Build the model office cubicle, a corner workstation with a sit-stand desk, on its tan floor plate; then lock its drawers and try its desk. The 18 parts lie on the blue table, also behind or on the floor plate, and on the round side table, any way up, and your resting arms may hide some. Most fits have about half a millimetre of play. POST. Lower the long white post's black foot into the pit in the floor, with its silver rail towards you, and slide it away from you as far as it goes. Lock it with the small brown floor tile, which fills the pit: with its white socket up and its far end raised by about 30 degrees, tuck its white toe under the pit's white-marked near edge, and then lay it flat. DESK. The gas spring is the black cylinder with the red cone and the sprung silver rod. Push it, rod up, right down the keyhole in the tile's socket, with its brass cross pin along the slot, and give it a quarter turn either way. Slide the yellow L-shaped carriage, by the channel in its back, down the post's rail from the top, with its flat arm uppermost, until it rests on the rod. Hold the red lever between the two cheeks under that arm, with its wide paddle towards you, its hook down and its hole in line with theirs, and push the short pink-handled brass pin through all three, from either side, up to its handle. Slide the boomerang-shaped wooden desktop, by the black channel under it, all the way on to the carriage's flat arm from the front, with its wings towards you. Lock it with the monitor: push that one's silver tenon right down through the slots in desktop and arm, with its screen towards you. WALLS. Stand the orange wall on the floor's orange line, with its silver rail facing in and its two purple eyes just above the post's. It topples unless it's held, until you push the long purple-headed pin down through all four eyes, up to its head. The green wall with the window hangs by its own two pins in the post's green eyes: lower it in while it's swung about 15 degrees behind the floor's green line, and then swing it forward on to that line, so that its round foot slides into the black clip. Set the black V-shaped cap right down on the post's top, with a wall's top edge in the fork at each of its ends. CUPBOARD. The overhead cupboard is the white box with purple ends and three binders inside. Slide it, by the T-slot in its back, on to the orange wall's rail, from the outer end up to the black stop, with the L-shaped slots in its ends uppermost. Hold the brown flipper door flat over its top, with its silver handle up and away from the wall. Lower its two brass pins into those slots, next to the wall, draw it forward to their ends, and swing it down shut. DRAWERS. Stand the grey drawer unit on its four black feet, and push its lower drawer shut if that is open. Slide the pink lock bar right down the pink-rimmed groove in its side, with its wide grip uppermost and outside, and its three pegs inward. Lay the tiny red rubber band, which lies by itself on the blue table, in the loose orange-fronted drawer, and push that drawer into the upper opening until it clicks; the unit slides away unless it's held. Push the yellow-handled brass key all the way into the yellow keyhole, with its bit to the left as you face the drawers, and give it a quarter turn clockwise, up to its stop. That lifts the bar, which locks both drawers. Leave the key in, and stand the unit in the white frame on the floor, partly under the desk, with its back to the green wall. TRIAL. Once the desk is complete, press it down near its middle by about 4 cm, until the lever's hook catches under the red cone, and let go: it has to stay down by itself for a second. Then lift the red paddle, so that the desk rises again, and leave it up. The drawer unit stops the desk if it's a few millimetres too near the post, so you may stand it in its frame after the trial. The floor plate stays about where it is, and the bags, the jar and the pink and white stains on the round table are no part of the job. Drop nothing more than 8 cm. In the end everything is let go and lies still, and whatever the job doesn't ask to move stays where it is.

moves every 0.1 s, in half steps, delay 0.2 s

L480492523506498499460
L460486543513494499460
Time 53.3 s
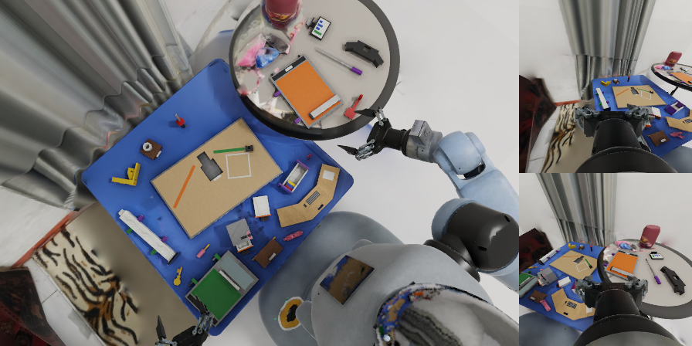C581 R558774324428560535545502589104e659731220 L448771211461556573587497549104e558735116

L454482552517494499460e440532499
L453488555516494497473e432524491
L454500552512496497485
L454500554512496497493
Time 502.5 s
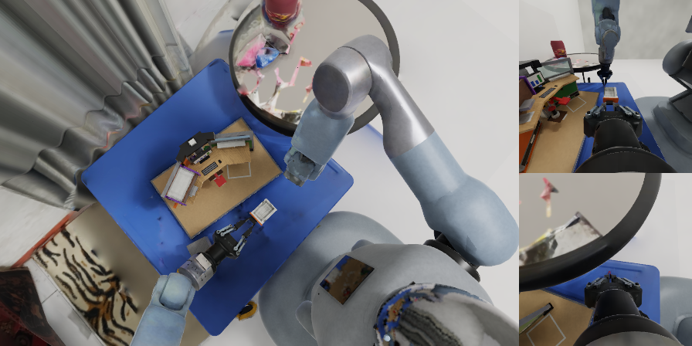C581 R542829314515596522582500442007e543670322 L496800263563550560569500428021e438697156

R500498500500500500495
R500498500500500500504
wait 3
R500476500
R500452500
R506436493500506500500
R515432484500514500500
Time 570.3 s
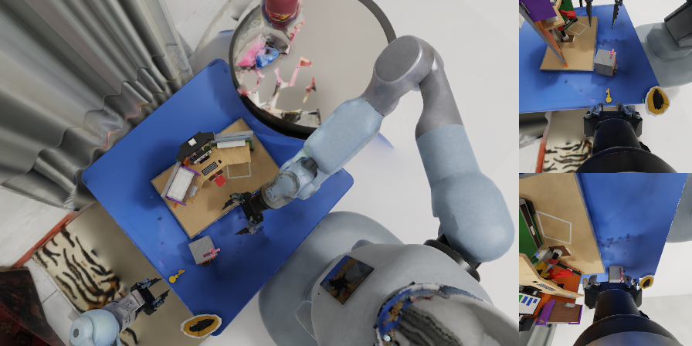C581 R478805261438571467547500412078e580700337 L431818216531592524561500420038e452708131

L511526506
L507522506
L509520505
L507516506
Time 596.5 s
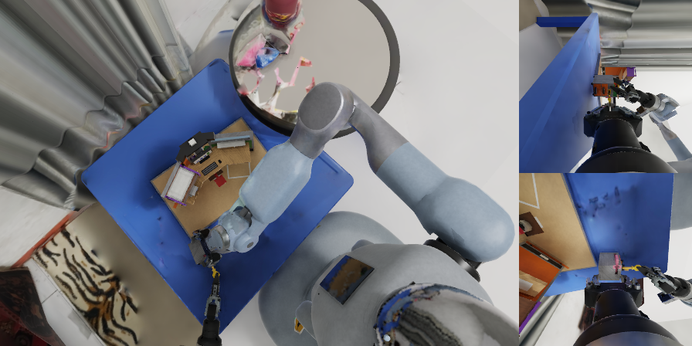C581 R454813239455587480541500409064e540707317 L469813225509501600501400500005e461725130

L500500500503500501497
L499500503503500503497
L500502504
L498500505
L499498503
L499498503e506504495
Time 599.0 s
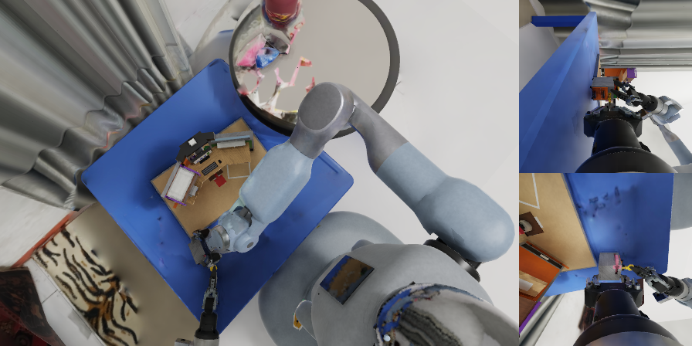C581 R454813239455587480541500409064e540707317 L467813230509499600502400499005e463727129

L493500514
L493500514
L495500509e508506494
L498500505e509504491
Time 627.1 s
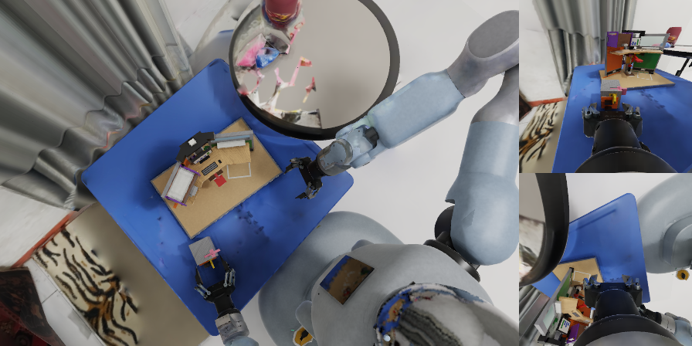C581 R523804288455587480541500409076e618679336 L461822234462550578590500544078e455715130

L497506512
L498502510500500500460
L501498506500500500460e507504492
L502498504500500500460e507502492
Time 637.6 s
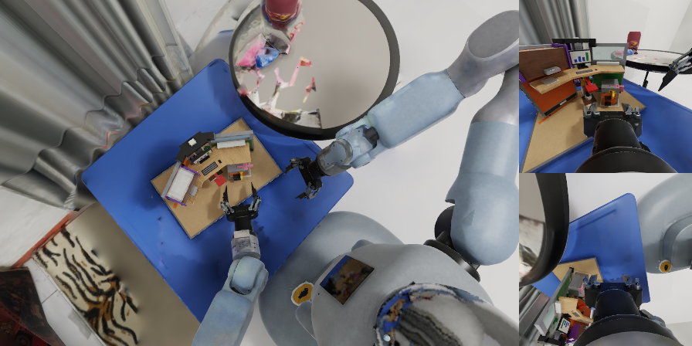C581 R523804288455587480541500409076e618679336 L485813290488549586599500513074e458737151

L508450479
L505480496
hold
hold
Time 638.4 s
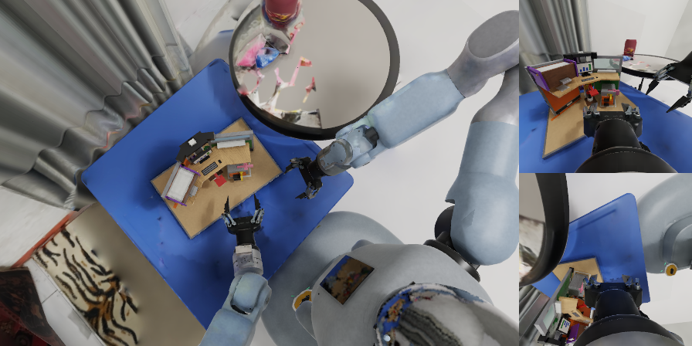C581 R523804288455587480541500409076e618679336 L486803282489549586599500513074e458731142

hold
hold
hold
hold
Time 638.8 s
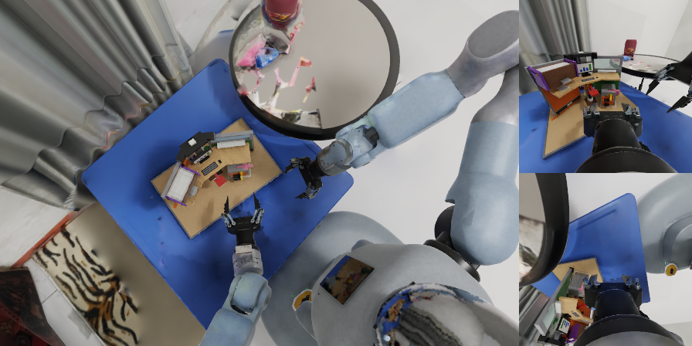C581 R523804288455587480541500409076e618679336 L486803282489549586599500513074e458731142

hold
hold
hold
hold
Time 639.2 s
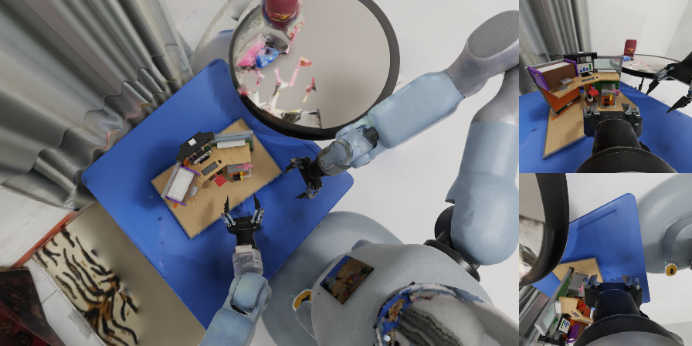C581 R523804288455587480541500409076e618679336 L486803282489549586599500513074e458731142

done
